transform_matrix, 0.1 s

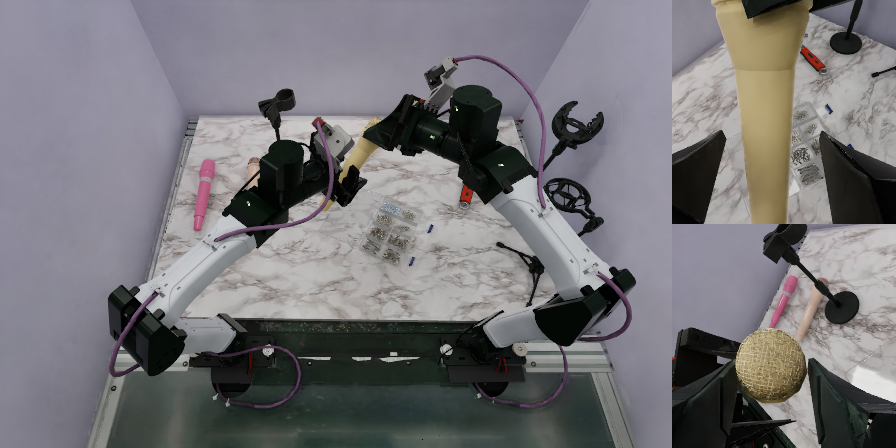R 333 -26 405, 67 72 -20, 47 -62 -63, 50. L 302 21 331, 63 -76 -16, -78 -63 -6, 72. Camera -186 60 936, 51 -1 -86, 0 -100 1
right matrix: 0.577 0.472 0.666 0.333 -0.324 -0.617 0.717 -0.026 0.750 -0.630 -0.203 0.405; gripper: 0.050
left matrix: 0.055 -0.778 0.625 0.302 -0.160 -0.625 -0.764 0.021 0.986 -0.058 -0.159 0.331; gripper: 0.072

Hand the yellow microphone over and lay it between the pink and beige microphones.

right matrix: 0.573 0.470 0.671 0.335 -0.325 -0.621 0.713 -0.026 0.752 -0.627 -0.203 0.405; gripper: 0.010
left matrix: 0.038 -0.777 0.628 0.304 -0.149 -0.626 -0.766 0.020 0.988 -0.064 -0.140 0.337; gripper: 0.067
